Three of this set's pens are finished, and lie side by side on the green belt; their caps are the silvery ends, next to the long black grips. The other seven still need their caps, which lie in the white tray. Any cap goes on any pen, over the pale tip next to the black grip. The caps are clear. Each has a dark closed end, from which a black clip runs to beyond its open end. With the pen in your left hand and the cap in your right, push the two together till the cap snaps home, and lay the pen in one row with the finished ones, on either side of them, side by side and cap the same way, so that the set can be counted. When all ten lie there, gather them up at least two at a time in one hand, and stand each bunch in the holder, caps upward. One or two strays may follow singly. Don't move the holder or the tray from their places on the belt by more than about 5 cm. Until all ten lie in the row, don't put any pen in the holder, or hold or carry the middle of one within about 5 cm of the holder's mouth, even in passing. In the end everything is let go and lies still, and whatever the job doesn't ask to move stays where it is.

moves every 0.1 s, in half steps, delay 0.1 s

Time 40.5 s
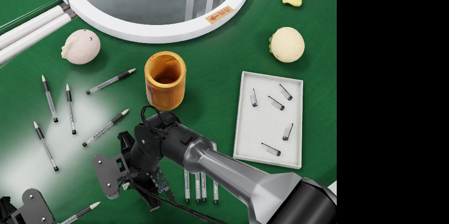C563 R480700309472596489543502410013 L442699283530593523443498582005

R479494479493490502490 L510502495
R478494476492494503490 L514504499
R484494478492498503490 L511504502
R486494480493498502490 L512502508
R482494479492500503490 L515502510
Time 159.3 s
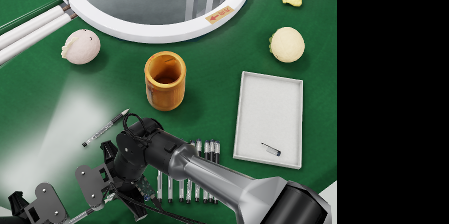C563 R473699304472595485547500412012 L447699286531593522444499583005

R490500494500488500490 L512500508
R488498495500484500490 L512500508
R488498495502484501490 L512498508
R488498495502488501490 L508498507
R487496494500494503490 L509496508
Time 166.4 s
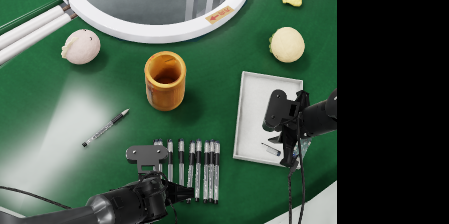C563 R559696337468593518468507406025 L494707307504594533400505499005

R531538471481510497500 L468484515511496512496
R529538470481506497500 L466482515511498512496
R528538468481504497500 L461480514509498514496
R526538467481504497500 L461480514509500514496
R526538467481504494500 L460478513509500514496
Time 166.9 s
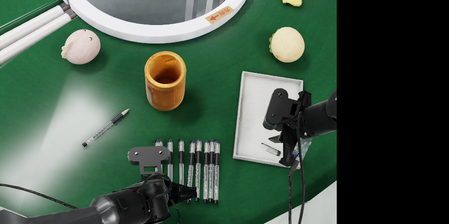C563 R559696337468593519464507407025 L495708307505594534400506497005

R526538467481502494500 L460478513509500514496
R522532472484500497500 L463480513508500512496
R516520482490500496500 L468486506505498512496
R507510485493498499500 L476494503503498508496
R501504490 L483498501
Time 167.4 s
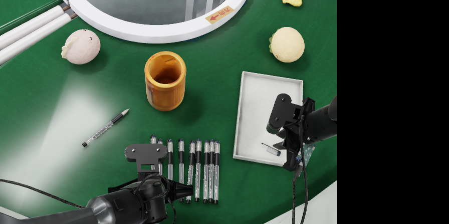C563 R563700335470594514462502407025 L492705309501593537400502498005

R500502494 L492500501
hold
hold
hold
hold
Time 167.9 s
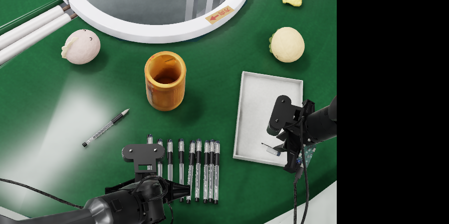C563 R563701333470595512463500407025 L491705309500592538400501497005

R500522503501510498500 L500510500
R502544504501518498500 L500520500
R502540504501516498500 L502528501
R498522509503510500500 L504534501
R495504509 L506534500
R493500508 L506530500
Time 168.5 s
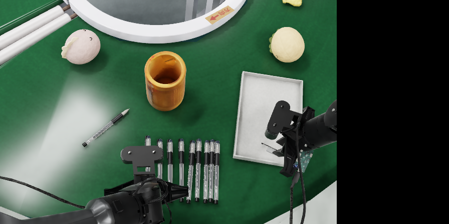C563 R564707333472595513457500410025 L490708309499592538400500497005

R495500506 L506524500
R495498506 L506520500
R495498506 L504516498497502500514
R497500503 L503514500497502500506
L504512498
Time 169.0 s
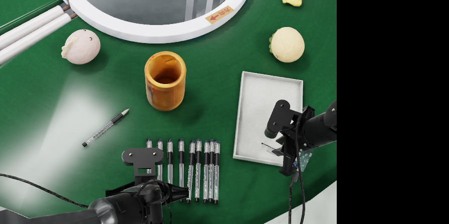C563 R564706334472595514456500410025 L490710309499592539400501497011

L504512498
L504512495
L504510498
L503508497
L503478497
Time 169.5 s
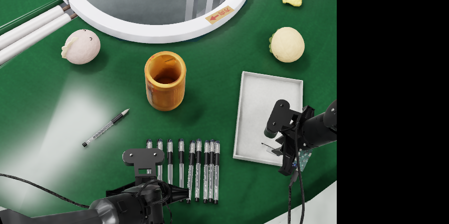C563 R563707334472595515456501410025 L490711309499592538400500497011

L501448498
L492434506499504502500
L487430515496508502500
L475448526492516503510
L467462532488522505510
